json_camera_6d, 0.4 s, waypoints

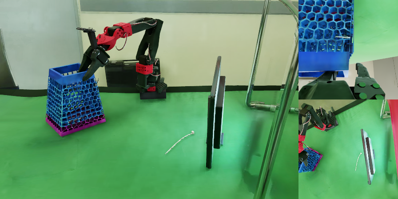R -180 -64 712, -54 82 -19, 67 28 -69, 25. Camera 383, -7 -91 -41
{"arm": {"position": [-0.180, -0.064, 0.712], "rotation": [0.507, 0.501, 0.701, 0.668, 0.284, -0.687], "gripper": 0.025}}

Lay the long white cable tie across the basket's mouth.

{"arm": {"position": [-0.175, -0.091, 0.697], "rotation": [0.519, 0.486, 0.703, 0.666, 0.286, -0.689], "gripper": 0.026}}
